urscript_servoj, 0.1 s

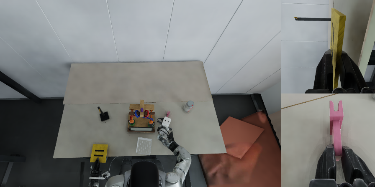R joints -52 -39 63 15 85 -6 -60, 398 -167 17, 80 -31 -51, -36 -93 0, 8. L joints 51 30 18 0 63 -30 50, 111 290 42, 100 0 -4, -4 -1 -100, 5. Camera 78 22 1104, 44 1 -90, 3 -100 1
servoj([-0.9000, -0.6883, 1.0958, 0.2641, 1.4817, -0.1033, -1.0462]) # right
rq_move(231) # right
servoj([0.8855, 0.5266, 0.3163, -0.0014, 1.0910, -0.5206, 0.8736]) # left
rq_move(240) # left

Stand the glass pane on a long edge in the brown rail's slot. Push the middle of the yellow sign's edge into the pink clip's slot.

servoj([-0.9208, -0.7735, 1.0729, 0.1220, 1.5179, -0.0580, -1.1040]) # right
rq_move(255) # right
servoj([1.0771, 0.6620, 0.4083, -0.2267, 0.8849, -0.6247, 0.6762]) # left
rq_move(255) # left
